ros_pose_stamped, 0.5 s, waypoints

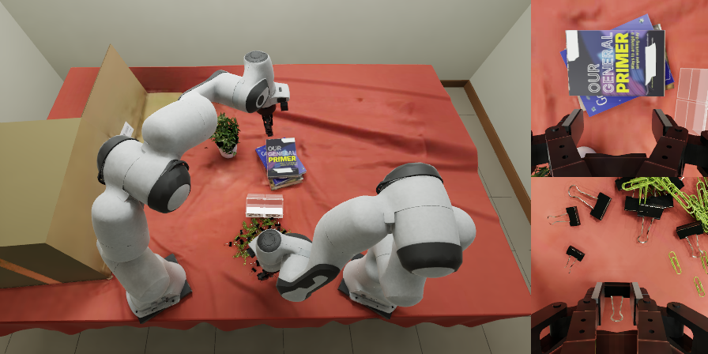R 21 -33 68, -7 -7 -100, 64 -76 1, 22. L 525 -26 301, 1 -14 -99, -100 -3 0, 60. Camera -186 8 1181, 48 -1 -88, -2 -100 1
right_pose: {position: {x: 0.0211, y: -0.0330, z: 0.0678}, orientation: {x: 0.938, y: 0.343, z: -0.045, w: 0.019}}
right_gripper: {position: 0.0224}
left_pose: {position: {x: 0.5254, y: -0.0256, z: 0.3014}, orientation: {x: 0.717, y: -0.693, z: 0.050, w: 0.048}}
left_gripper: {position: 0.0601}

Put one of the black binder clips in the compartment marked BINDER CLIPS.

right_pose: {position: {x: 0.2293, y: -0.0409, z: 0.0983}, orientation: {x: 0.992, y: 0.074, z: -0.104, w: 0.001}}
right_gripper: {position: 0.0004}
left_pose: {position: {x: 0.5260, y: -0.0258, z: 0.3014}, orientation: {x: 0.717, y: -0.693, z: 0.050, w: 0.047}}
left_gripper: {position: 0.0600}
